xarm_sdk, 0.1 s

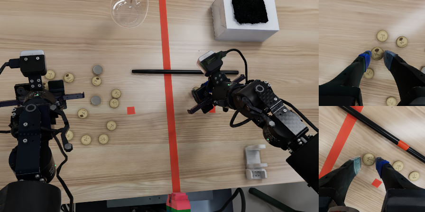R 335 -70 29, 34 20 -92, 51 -86 0, 24. L 343 299 35, 55 6 -84, 11 -99 0, 23. Camera 151 201 701, 20 -24 -95, -6 -97 23
right.set_servo_cartesian([335.3, -69.7, 29.0, 180.0, -23.5, 30.7])
right.set_gripper_position(219)
left.set_servo_cartesian([342.7, 298.9, 35.2, -180.0, -33.4, 6.2])
left.set_gripper_position(217)

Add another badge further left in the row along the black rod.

right.set_servo_cartesian([346.4, -79.9, 20.7, 180.0, -23.7, 29.8])
right.set_gripper_position(114)
left.set_servo_cartesian([341.2, 263.8, 36.6, -179.9, -33.3, 1.8])
left.set_gripper_position(109)
